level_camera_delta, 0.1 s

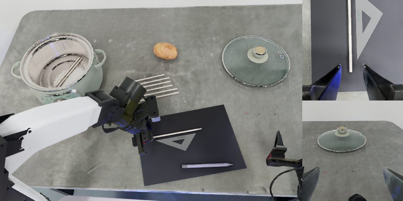R 328 588 217, 12 24 96, 99 1 -12, 88. L -46 672 271, 41 91 6, 16 -1 -99, 30. Camera 720, -6 87 49, 100 7 0

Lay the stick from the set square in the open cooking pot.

L501513502501499500499
